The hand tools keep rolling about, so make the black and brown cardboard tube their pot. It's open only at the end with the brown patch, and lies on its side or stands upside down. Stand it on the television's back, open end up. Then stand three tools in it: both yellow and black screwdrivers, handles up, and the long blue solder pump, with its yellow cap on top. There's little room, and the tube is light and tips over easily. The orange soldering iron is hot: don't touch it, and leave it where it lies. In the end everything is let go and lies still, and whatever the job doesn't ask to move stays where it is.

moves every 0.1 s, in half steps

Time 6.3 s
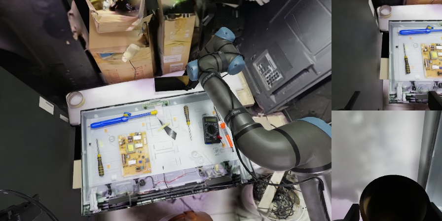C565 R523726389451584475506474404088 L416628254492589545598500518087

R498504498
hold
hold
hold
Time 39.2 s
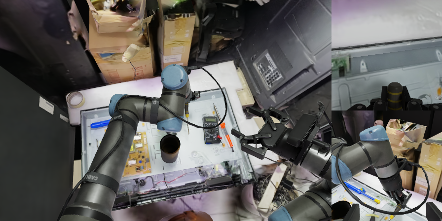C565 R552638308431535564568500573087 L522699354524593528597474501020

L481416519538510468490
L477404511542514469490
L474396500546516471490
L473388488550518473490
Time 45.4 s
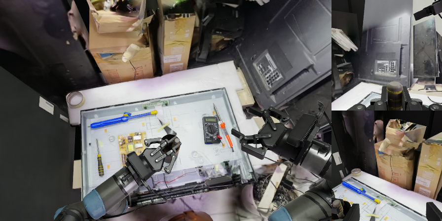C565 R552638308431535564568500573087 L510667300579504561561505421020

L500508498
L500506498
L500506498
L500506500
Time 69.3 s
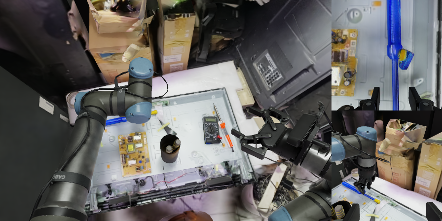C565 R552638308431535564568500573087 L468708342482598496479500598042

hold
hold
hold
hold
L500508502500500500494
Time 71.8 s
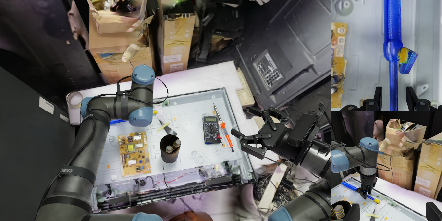C565 R552638308431535564568500573087 L467718344480598496478499598036

L500510498
L500510498
L498512500
L498512500
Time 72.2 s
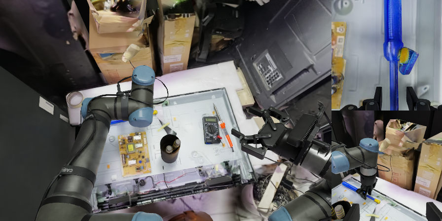C565 R552638308431535564568500573087 L467719344480598496478499598036

L498512500
L500508500
L500506500
L500504500
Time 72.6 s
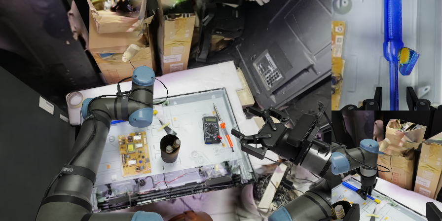C565 R552638308431535564568500573087 L467720344480598496478499598036

hold
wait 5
L500500500498500502463
L500500500498500502463
L500500500500500500464
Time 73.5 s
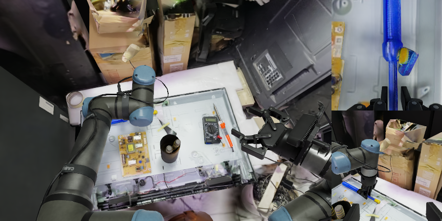C565 R552638308431535564568500573087 L467720344480598495478500598016

L500502498500500500479
L500502498500500500488
L500502498500500500488
L500492498500500500488
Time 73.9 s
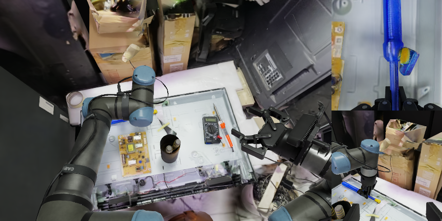C565 R552638308431535564568500573087 L467720344480598496478500598011

L500482498
L500472498
L502466502
L502466502
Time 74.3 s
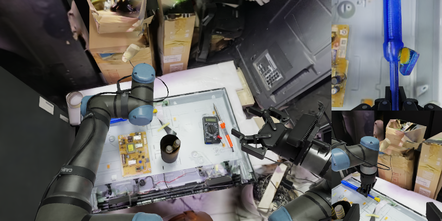C565 R552638308431535564568500573087 L467716343480598495478500598011

L500466502
L500466500
L500466500
L500478500
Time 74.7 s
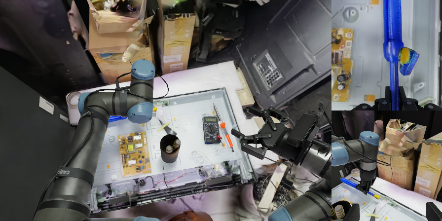C565 R552638308431535564568500573087 L467711343480598495478500598011

L500486502
L500494502
L500494502
L500496500
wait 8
L502494502502496498490
L508480507511490493490
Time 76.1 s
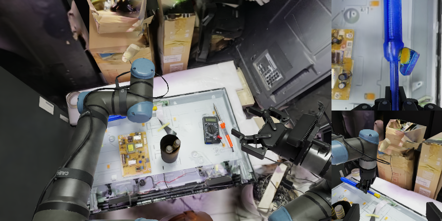C565 R552638308431535564568500573087 L468710344481598496477499597011

L517458513521478483490
L525434518534470474490
L533406522542460467490
L537380520549456457490
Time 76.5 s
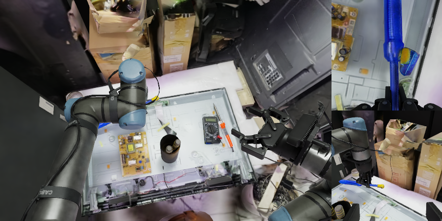C565 R552638308431535564568500573087 L472697347496599515457484589011

L543352517553454449490
L546330505556458444490
L551310487556462438490
L552296467555468433490
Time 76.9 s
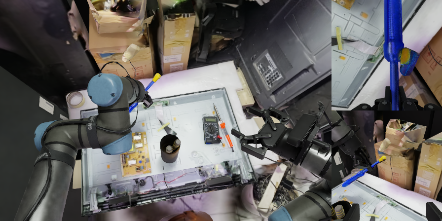C565 R552638308431535564568500573087 L481666347521584550429478567011

L556290442553476433490
L558294418548484435490
L559306396544494439490
L560328380538502444490
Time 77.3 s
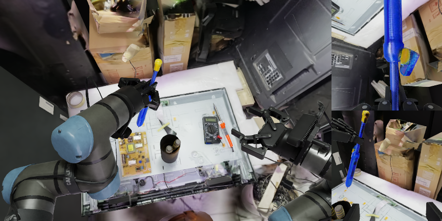C565 R552638308431535564568500573087 L490633335541555572417489555011

L559352374533506452490
L552382375527510462490
L546412389520510469490
L536440412513510479490
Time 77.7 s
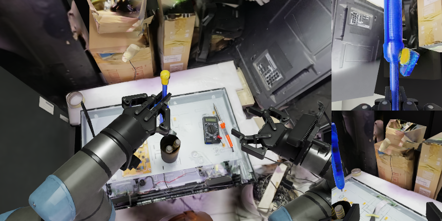C565 R552638308431535564568500573087 L500609312556528578419501559011

L524464445509506487490
L508486476504504494490
L500498494
hold
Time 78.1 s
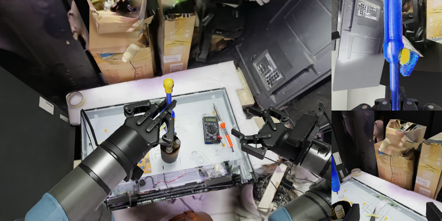C565 R552638308431535564568500573087 L503605305560522577421503561011

hold
hold
L500514502
L500524502
L498534502
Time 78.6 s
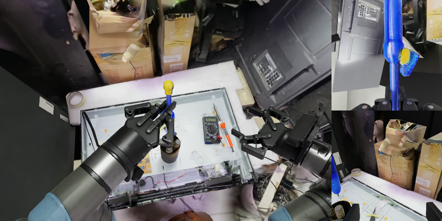C565 R552638308431535564568500573087 L503608305560522577421503561011

L498532500
L498532500
L500532500
L498534502
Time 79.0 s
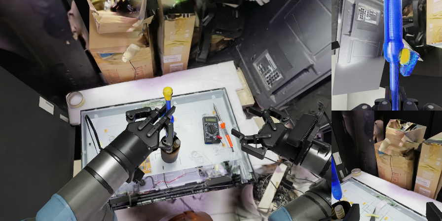C565 R552638308431535564568500573087 L503613305560522577421503561011

L498532502
L498532502
L500532500
L500534500
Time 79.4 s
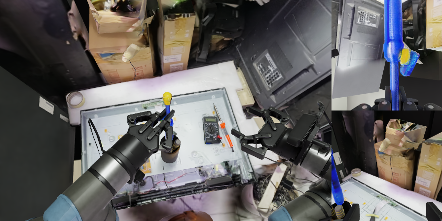C565 R552638308431535564568500573087 L502618305560522577421503561011

L500532500
L500532502
L500532502
L500534500
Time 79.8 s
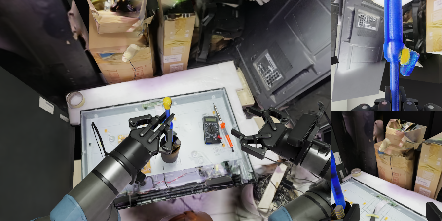C565 R552638308431535564568500573087 L502625305560522577421503561011

L500532500
L500532500
L500532500
L500534500
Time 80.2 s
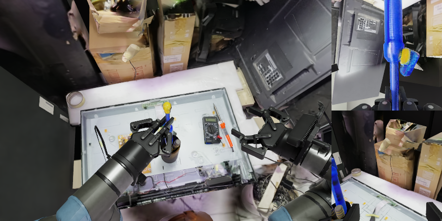C565 R552638308431535564568500573087 L502630305560522577421503561011

L500532500
L500532500
L500532500
L500534500
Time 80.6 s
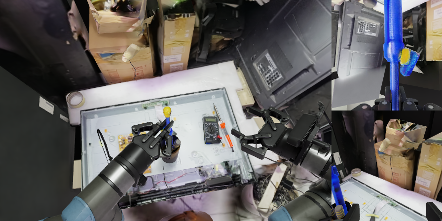C565 R552638308431535564568500573087 L502636305560522577421503561011

L500532500
L500520500
L500518500
L500518500
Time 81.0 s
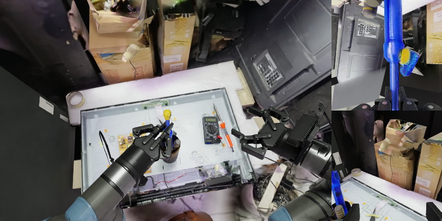C565 R552638308431535564568500573087 L502640305560522577421503561011

L500524500
L500522500
L500520500
L500518500
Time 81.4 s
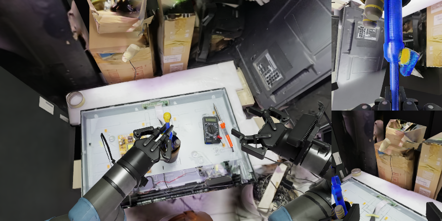C565 R552638308431535564568500573087 L503644305560522577421503561011

L500514502
L500512500
L500512500
L500512500
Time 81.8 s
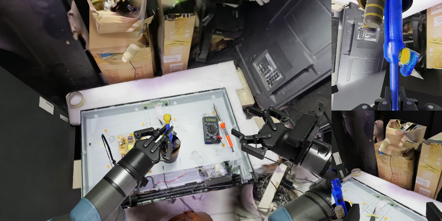C565 R552638308431535564568500573087 L503646305560522577421503561011

L500512502
L500510500
L500510500
L500508500
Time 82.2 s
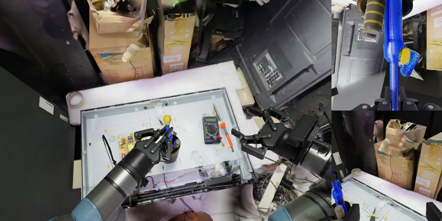C565 R552638308431535564568500573087 L503647305560522577421503561011

L500508500
L500508500
L500508500
L500506502
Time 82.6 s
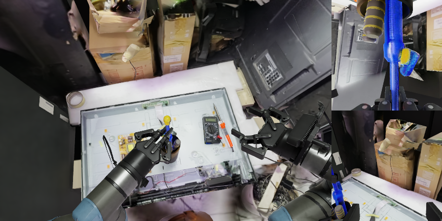C565 R552638308431535564568500573087 L503649305560522577421503561011

L500506500
L500506500
L502506500
L500506502
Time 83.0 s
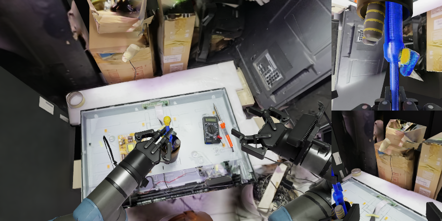C565 R552638308431535564568500573087 L503650305560522577421503561011

L500508500
L500508500
L500506500
hold
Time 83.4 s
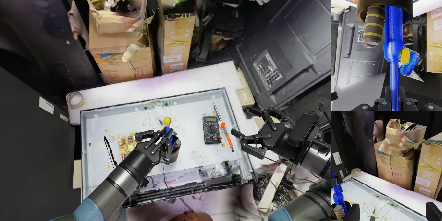C565 R552638308431535564568500573087 L503651305560522577421503561011

hold
hold
hold
L500502500500500500540
L500500500500500500540
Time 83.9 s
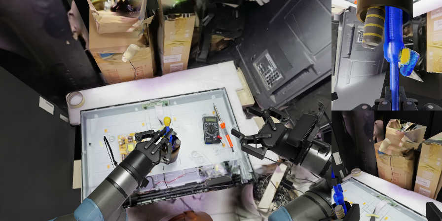C565 R552638308431535564568500573087 L503651305560522577421503561011

L500500500500500500540
L500500500500500500538
L494492494500500500526
L489486485500500500514
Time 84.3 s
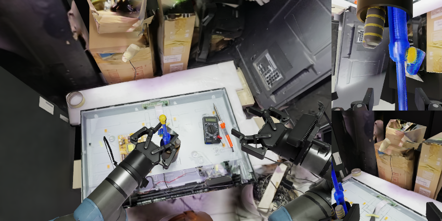C565 R552638308431535564568500573087 L502650304560522577421503561059

L483480479
L485480479
L485480479
L485480479
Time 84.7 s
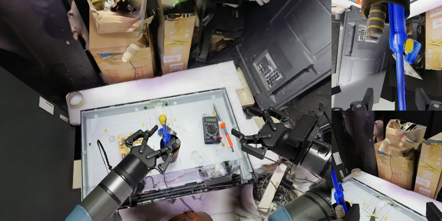C565 R552638308431535564568500573087 L499647300560522577421503561059

L483480479
L483480481
L483480481
L483480479
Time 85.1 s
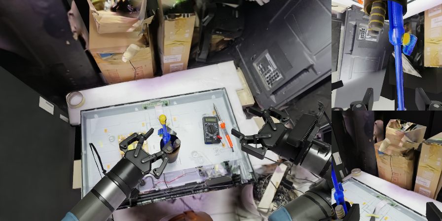C565 R552638308431535564568500573087 L497644297560522577421503561059

L485480479
L485480479
L491488487
L494494494
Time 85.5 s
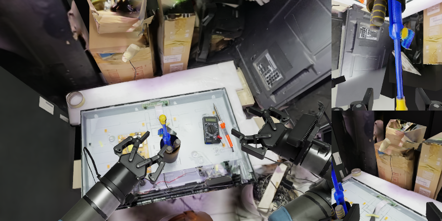C565 R552638308431535564568500573087 L494640294560522577421503561059

hold
hold
hold
hold
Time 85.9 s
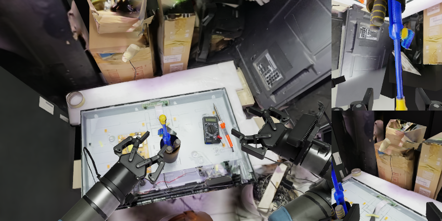C565 R552638308431535564568500573087 L494640294560522577421503561059

hold
hold
hold
hold
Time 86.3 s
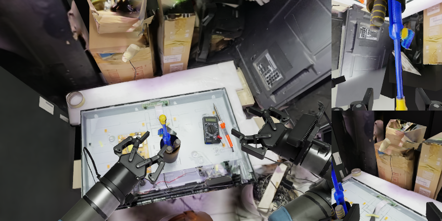C565 R552638308431535564568500573087 L494640294560522577421503561059

hold
hold
hold
hold
